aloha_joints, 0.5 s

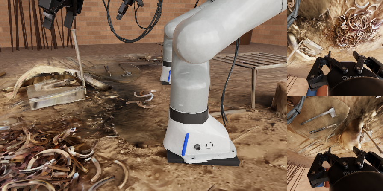R joints -3 -64 -6 -160 -2 127 -7, 354 -431 406, 50 1 -86, -2 100 0, 88. L joints -4 -58 8 -160 4 127 8, 362 401 371, 41 -5 -91, 11 99 0, 88. Camera 98 936 383, 6 -94 -35, -100 -6 0
[-0.068, -1.005, 0.139, -2.790, 0.067, 2.210, 0.132, 1.00, -0.051, -1.110, -0.104, -2.797, -0.034, 2.212, -0.115, 1.00]

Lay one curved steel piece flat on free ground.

[-0.506, -0.563, 0.072, -2.615, 0.031, 2.301, 0.161, 1.00, -0.051, -1.110, -0.104, -2.797, -0.034, 2.212, -0.115, 1.00]
